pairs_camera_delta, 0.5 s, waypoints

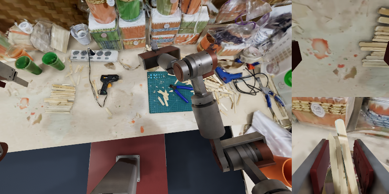R 20 -222 599, -27 -50 82, 94 -31 12, 24. L -547 -54 508, -2 31 95, 100 -3 3, 84. Camera 609, 3 -27 -96

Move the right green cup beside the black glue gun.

R: position x=+7 y=+16 z=-37 rotation rx=+0.8 ry=-0.5 rz=-1.0 grip=+2 | L: position x=+18 y=-30 z=-3
